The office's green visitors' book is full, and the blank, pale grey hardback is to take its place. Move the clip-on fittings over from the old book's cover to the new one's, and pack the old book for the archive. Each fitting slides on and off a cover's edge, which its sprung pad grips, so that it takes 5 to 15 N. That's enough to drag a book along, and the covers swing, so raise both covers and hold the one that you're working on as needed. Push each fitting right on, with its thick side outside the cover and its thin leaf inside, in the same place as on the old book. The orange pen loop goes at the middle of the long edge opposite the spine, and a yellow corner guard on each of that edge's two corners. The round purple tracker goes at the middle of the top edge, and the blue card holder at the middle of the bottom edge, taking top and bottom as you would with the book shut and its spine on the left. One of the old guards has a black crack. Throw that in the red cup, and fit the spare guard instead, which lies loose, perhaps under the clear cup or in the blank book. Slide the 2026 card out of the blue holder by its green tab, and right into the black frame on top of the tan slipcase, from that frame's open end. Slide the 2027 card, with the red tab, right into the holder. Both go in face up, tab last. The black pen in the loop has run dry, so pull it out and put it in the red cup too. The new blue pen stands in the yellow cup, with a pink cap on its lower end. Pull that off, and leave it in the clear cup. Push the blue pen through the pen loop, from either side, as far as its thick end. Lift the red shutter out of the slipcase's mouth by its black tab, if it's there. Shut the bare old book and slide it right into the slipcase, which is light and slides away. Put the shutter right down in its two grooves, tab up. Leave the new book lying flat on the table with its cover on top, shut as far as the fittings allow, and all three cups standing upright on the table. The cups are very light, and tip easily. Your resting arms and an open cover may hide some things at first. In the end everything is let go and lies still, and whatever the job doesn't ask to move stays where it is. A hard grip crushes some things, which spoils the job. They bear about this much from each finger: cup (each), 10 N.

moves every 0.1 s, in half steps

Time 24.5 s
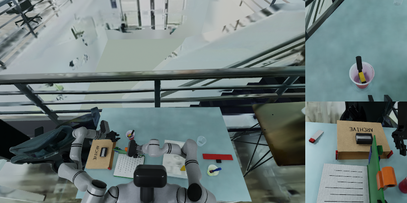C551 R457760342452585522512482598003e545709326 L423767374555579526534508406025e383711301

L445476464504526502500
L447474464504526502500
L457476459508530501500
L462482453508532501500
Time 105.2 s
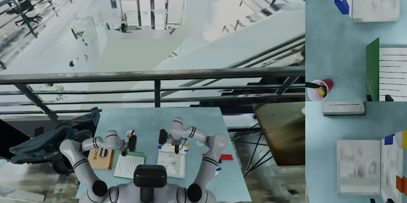C551 R535746340510599497514501599027e574676324 L447755342505599515489516402030e392681320

R568504473497500488500 L511540507503504508500
R568506477497500488500 L502528504500502502470
R568508477497500488500e536480473 L502510500498500500470
R571508479497502488500e536478471 L500502500500498500482
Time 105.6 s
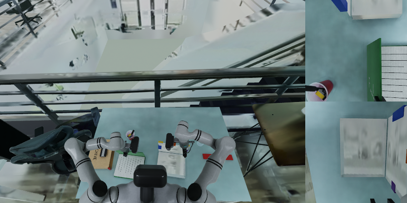C551 R550748334520598495513502599027e582674319 L448759343502599516487516402003e395683322

R567506481497502488500
R569510481497500488500
R571512481497500488500
R571512483497502486500
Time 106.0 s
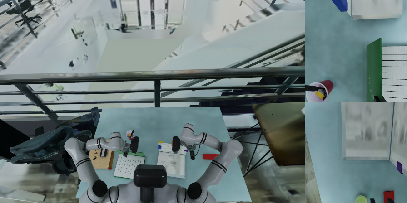C551 R564751331527596493513504599027e588673314 L448759343502599516487517402003e395683322

R569512483497502486500
R569512483497500486500e524486472
R571512481497500486500e526484470
R557508488499502490500 L506500502498506500497
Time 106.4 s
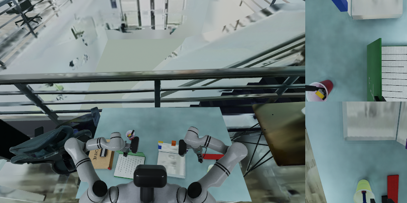C551 R577753327536593491513505599027e593672309 L448759343502599516487517402003e395683322

R545506489499502492500 L512496503496512500497
R551508488499500490500 L524496504494524502497
R563512483497500488500 L535498505492532503497
R563514483497500488500 L537498509492534503497
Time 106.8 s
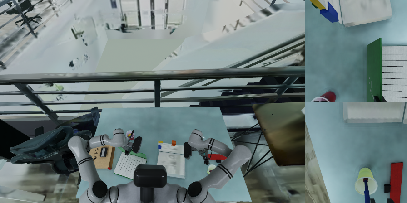C551 R588755324542590489513505599027e596672305 L453759344503599512469512406003e400684325

R555516484499500490500 L537498509492536503497
R547516486499502490500 L533498508492536503497
R543516487497502490500 L531498508492536503497
R533522491497500492500 L529498508492536505497
